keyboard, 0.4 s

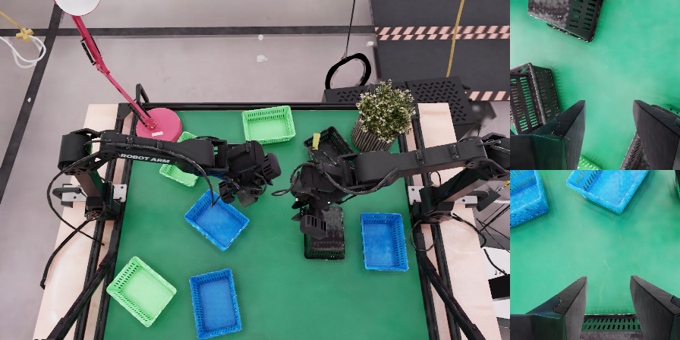R 73 884 265, -56 82 -14, 10 23 97, 30. L -6 916 351, 56 82 3, -80 55 -24, 33. Camera 1049, -3 92 40, 100 3 0

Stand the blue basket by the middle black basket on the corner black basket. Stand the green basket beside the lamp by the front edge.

R> a83 f38 s8 i21 q37 j3 z2 L> a79 f3 w76 k13 q13 j13 x1
